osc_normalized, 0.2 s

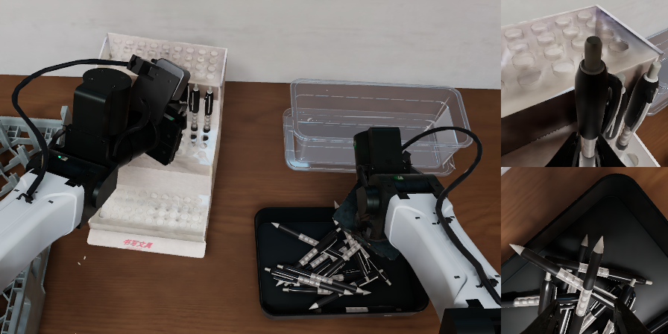R 383 -276 110, 31 -20 -93, -63 -78 -5, 33. L 519 16 223, 74 -53 -41, -58 -81 0, 9. Camera 2 -7 879, 53 -10 -84, -4 -100 9

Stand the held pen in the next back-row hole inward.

[0.026, -0.018, -0.049, -0.011, -0.003, -0.107, 0.28, 0.008, -0.002, -0.080, 0.014, 0.029, 0.006, 1.00]
